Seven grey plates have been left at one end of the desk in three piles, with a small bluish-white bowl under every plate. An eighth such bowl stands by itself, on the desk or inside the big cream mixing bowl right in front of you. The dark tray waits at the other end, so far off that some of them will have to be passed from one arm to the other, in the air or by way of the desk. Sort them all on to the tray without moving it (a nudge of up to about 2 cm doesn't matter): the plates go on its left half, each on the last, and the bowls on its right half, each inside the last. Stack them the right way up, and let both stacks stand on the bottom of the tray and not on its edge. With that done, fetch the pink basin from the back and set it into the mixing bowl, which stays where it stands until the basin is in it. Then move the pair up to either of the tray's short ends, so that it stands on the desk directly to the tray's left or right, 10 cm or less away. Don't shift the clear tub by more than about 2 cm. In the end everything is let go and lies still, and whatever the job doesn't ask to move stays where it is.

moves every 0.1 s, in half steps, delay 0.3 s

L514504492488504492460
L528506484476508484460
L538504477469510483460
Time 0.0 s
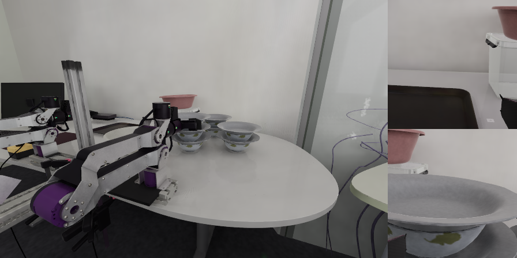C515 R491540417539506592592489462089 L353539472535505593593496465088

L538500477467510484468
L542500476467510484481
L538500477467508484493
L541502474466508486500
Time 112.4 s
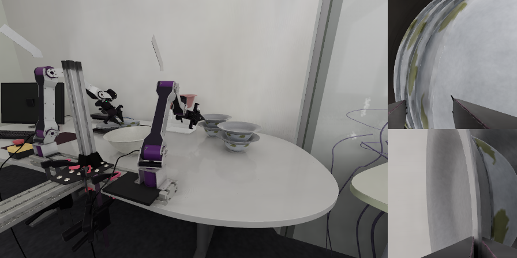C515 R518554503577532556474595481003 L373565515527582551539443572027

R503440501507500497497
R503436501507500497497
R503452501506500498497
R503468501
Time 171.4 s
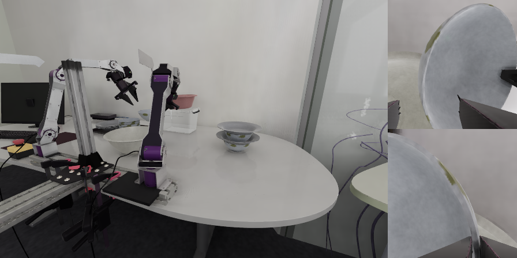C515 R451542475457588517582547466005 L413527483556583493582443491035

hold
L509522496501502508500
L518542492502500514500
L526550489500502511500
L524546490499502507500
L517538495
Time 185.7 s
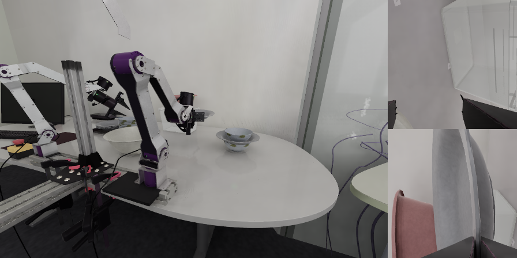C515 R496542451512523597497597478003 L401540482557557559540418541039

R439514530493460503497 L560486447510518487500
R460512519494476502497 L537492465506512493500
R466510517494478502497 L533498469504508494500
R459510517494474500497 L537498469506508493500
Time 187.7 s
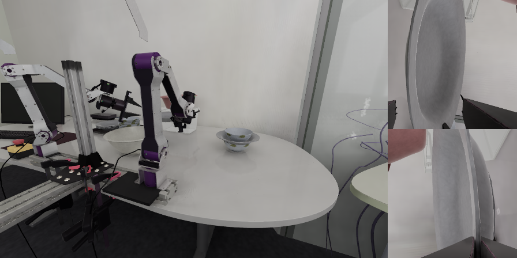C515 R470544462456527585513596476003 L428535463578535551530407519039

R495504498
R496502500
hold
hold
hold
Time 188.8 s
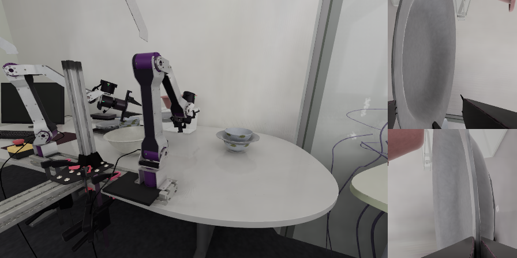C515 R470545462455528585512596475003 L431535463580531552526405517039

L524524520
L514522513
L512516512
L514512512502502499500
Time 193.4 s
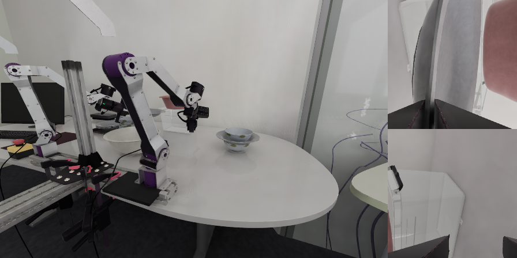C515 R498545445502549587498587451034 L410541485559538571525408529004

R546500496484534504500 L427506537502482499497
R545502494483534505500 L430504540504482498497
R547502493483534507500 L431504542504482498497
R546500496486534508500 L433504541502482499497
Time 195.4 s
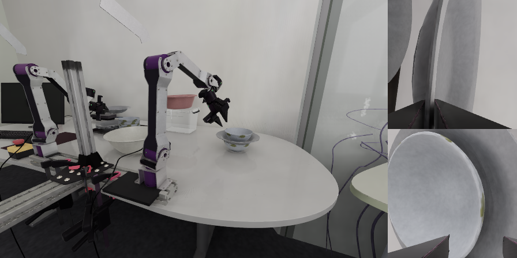C515 R538548439548583528428556459034 L346544525509532594502405532004

L450546530494502500497
L459562517494508500497
L478572505494508500497
L488570497492506501497
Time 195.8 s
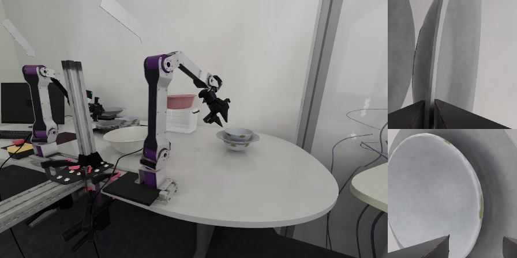C515 R538548439548583528428555459034 L336547532504533594501406533004

L499562492492508501497
L498536496
L497528499
L497526499
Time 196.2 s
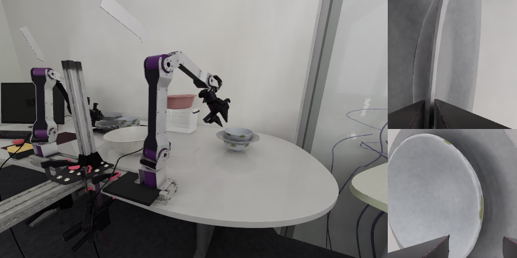C515 R539548439548583528428555459034 L332558534509536593503407536004

L499528498
L498528496
L499524498
L499522498
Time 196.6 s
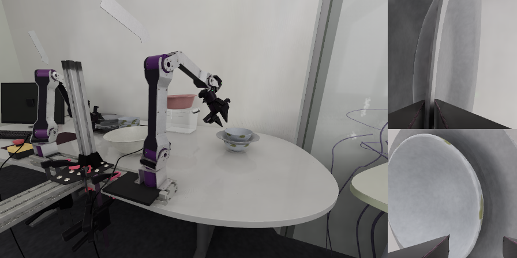C515 R539548439548583528428555459034 L332564534510537592504407536004

L499520498
L499520498
L499514498498500501515
L499510498498500501515
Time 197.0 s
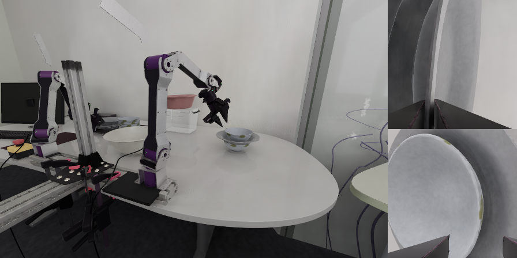C515 R539548439548583528428555459034 L332567534510537592504407537004

L498508496498500501511
L500508496
L500510496
L500510496
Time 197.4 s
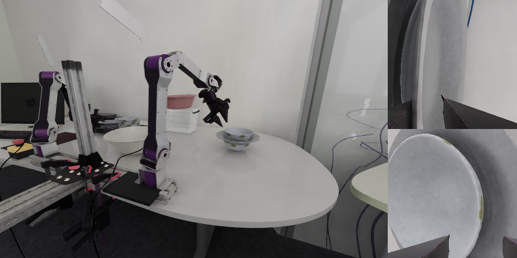C515 R539548439548583528428555459034 L332568534510536593504407536016

L500510496
L499508498
L499506498
hold
hold
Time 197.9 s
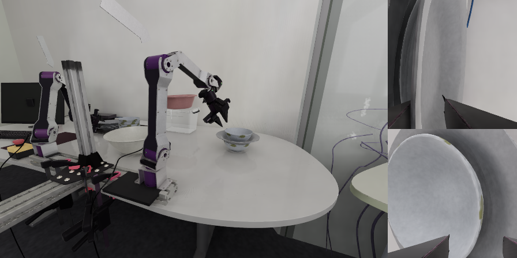C515 R539548439548583528428555459034 L332569534510536593504407536017

hold
R507514501498500505500
R515530505494500511500
R518540507494500511500
R519542509495500509500
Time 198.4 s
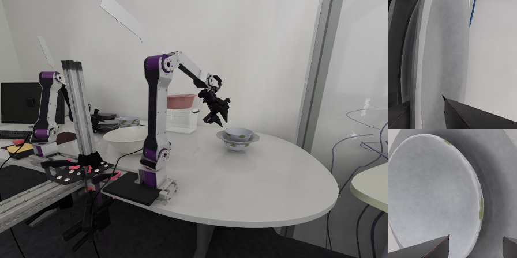C515 R539548439548583528428555459034 L332569534510537592504407537017

R519544509498500505500
R521546513500500504500
R518540512
R515536509
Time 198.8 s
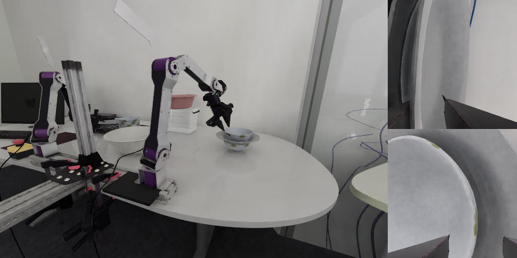C515 R542555440543587523424549457034 L332569534510537592504407537017

R512524508501498502487
R508518508501498502487
R505510507502500499470
R502502506502500499477
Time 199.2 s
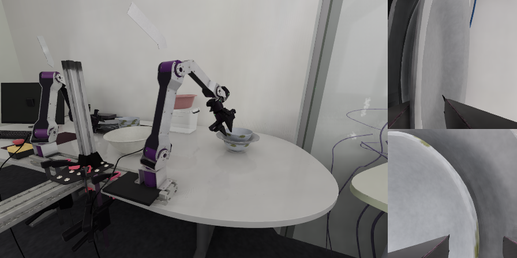C515 R545562441542588522423548457032 L332569534510537592504407537017

R502500504502500499491
hold
R499500503503498501496
hold
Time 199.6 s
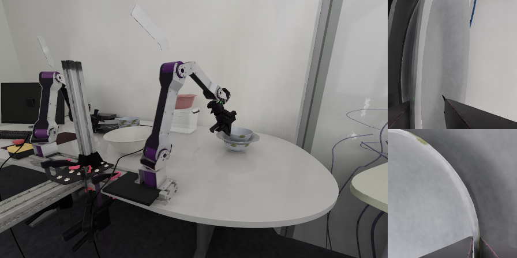C515 R546564442542588523423547457005 L332569534510537592504407537017

R501488502
R501476502
R501458502
R502438504
R508424508505500496496
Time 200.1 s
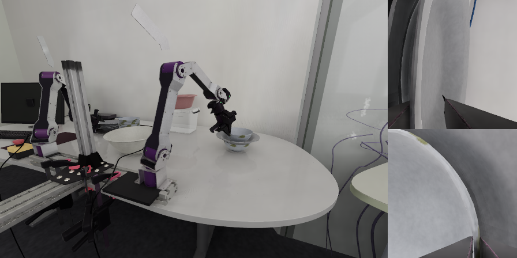C515 R546564442541588522423547456005 L332569534510537592504407537017

R508418510506500493496
R506442508507500495496
R503464507507500495496
R502482506
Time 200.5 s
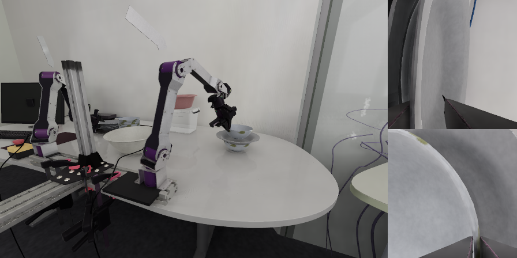C515 R545558441539590520422544455005 L332569534510537592504407537017

R502486504
R502484504
R502484504
R502486504
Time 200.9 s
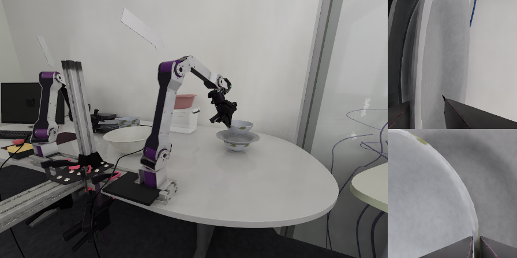C515 R546553441540589522423546456005 L332569534510537592504407537017

R503490503
R501496502
hold
hold
hold
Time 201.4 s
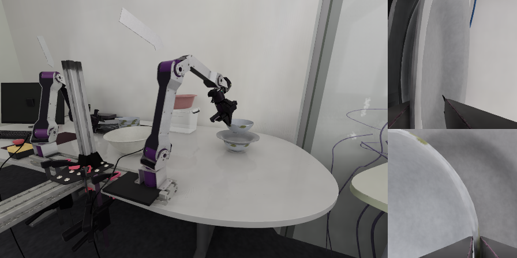C515 R546551442541588523423547456005 L332569534510537592504407537017

hold
R482492508500484500496 L497496471
R464482513500468500496 L494494444
R451482518500462500496 L500478433500504500500
R451486516500462500496 L508466436499506498500
R448494515501460502496 L529462445496516500500
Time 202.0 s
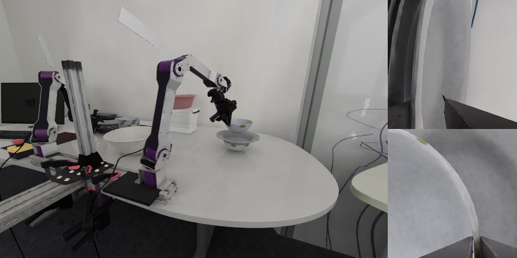C515 R544550442540588525426547451005 L331569531510538592504407537017

R448498515501460502496 L546466450492524501500
R451498516500460500496 L556466457492526501500
R451496518500460500496 L564466462493528503500
R449496517500462500496 L568470465493530503518
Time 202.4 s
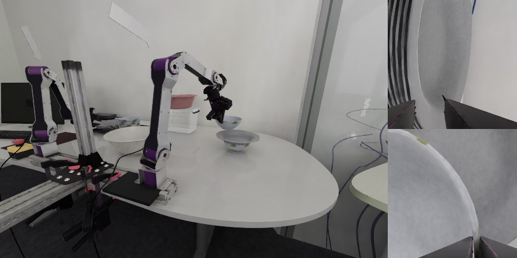C515 R536548446532588534440547435005 L333565520515539591506408539017

R448498515500462500496 L568470467493532503518
R445500514499460503496 L570468471493532503511
R445500514499460503496 L570468471491532504500
R448500515498460501496 L571470472492532506500
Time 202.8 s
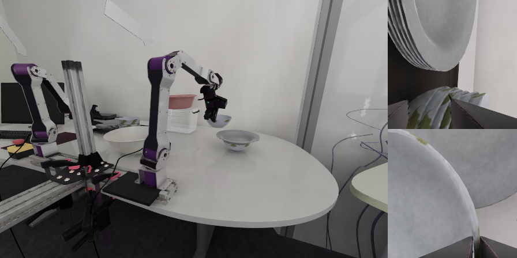C515 R526547450520588543463548420005 L345560511532547582517412544029

R448498515498460501496 L571470472493532505500
R446494516499460503496 L573472472493532505500
R447494518499460503496 L572474470492532506500
R449496517499460503496 L573472472492532506500
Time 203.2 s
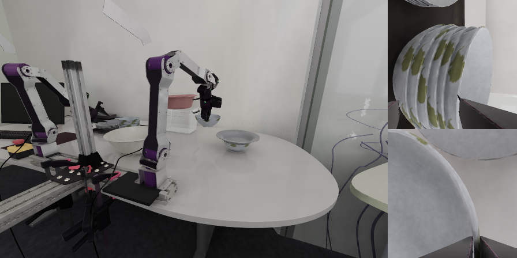C515 R516547453508588546487547413005 L358555505547554570530416545035

R446498516499460503496 L573472472492532508500
R446498516499460503496 L573472472494530507500
R446496516497458503496 L573474472494530507500
R447498518497460503496 L573476472492530508500
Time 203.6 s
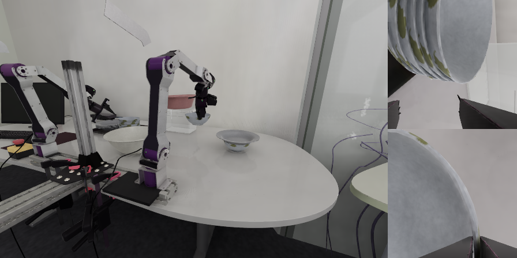C515 R506545456495588547511547413005 L371551499557560556543420542035

R447498518499460503496 L573476473492530508500
R446500516499458503496 L572472474492530508500
R446500516497460503496 L572472474493530509500
R446500516497460503496 L572472474495530509500
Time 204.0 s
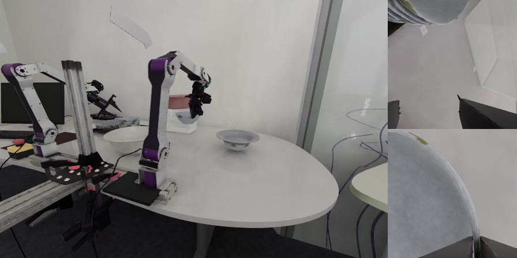C515 R497544459482588544535547419005 L383545494563565542555424536035

R446500516497460503496 L572472476495530509500
R446500516495460504496 L570474475495528509500
R446502516495460504496 L572474476496528510500
R444502517497458503496 L572474474496528510500
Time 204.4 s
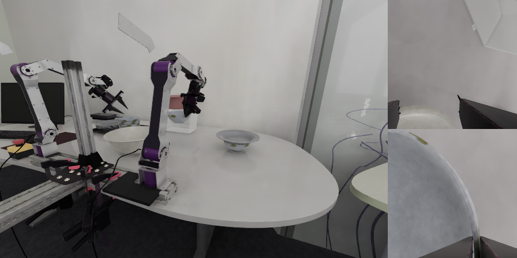C515 R488543461472588538554547431005 L394540490566570529564428528035

R443502515497458503496 L572476476496528510500
R443500515495460504496 L571478477498528512500
R445500514494460502496 L571478477498528512500
R465504510497476503496 L548490486499518507500
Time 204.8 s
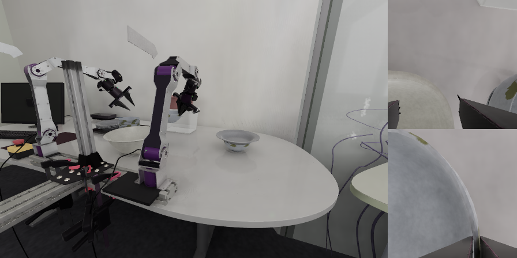C515 R478542465462588527574547451005 L408533484565575513573434515035

R482506503497492503496 L543492488498516505500
R494506496 L541494485497516508500
R496504495 L546492485499516507500
R498504494 L532498489500512504500
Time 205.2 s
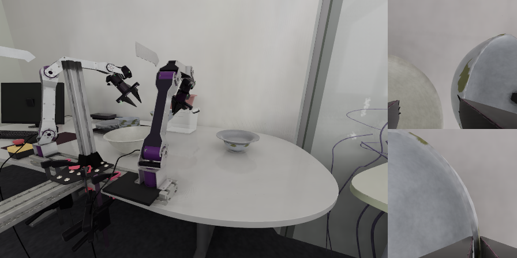C515 R470541468457589518582546467005 L418529480562578503578438503035

R498504494 L527504493500508504500
R497502497 L525506492498508505500
L525506492500508504500
L522506491500508504500
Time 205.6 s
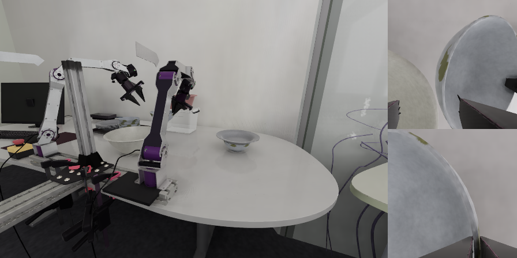C515 R470541468457589518582546467005 L425527478560580498580440497035

L518506492500506504500
L518506492500506504500
L518506492500506504500
L518506492498506505500
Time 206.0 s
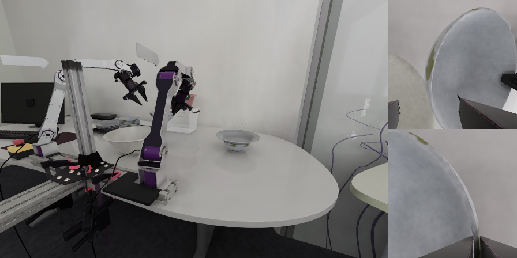C515 R470542467456588517582547467005 L428526477558581496581442493035

L511508495
L506508498
L503508497
L503506497
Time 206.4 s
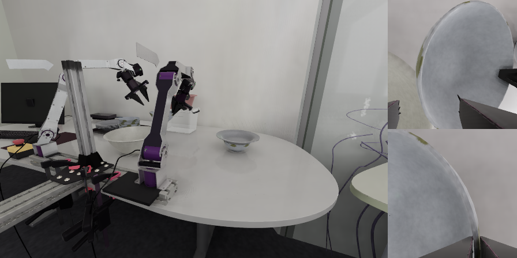C515 R470542467456588517582547467005 L431526476556582494582443491035

L503506497
L503506497
L501504497
hold
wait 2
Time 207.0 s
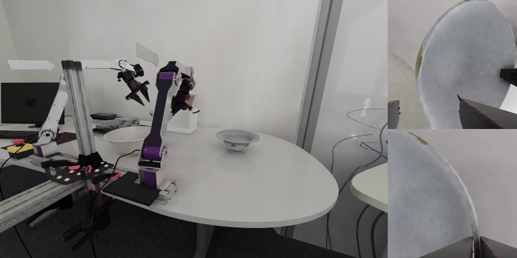C515 R470542467456588517582547467005 L431527476556583493582444490035

L510522498500500506500
L519544494502500514500
L517536493500502511500
L517534495499500507500
L517532499
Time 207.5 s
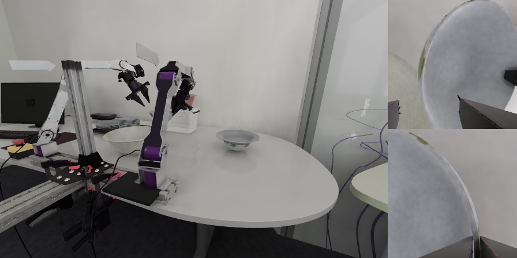C515 R470542467456588517582547467005 L432529476553584494584447490035

L518532497
L512524497
L508520499
L509516501
